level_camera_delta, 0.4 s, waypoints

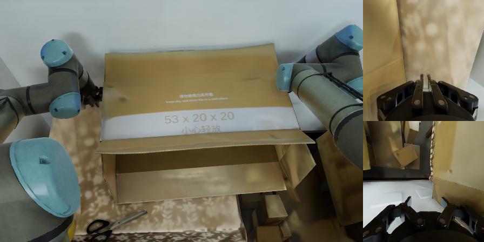R 341 854 674, -40 90 16, -92 -39 -9, 87. L -305 871 622, 5 98 20, -100 6 -7, 13. Camera 905, 0 85 53, 100 0 0

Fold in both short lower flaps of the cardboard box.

R437503493506473511501 L542505499496512487565
